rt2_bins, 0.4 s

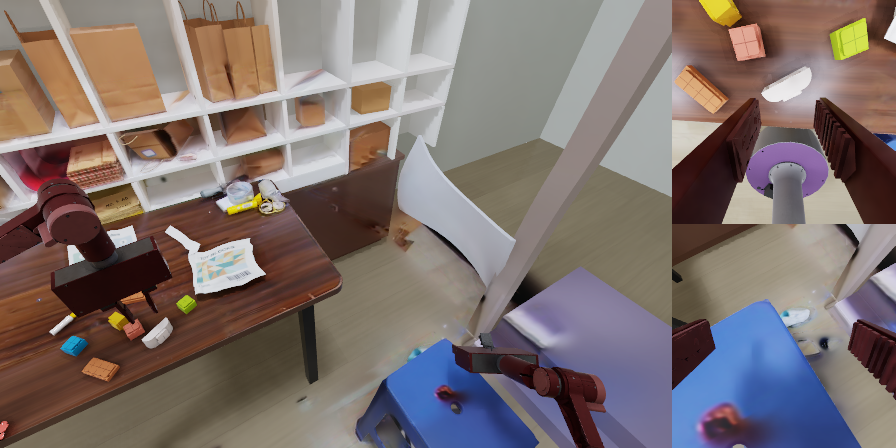R 610 -390 -153, 61 2 -79, -1 -100 -4, 92. L 560 395 112, 0 -1 -100, 56 -83 0, 36. Base. Camera 182 1 692, 75 -1 -66, -1 -100 1

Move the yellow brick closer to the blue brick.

0 128 128 128 128 128 128 0 155 208 86 129 127 229 158 128 128 127
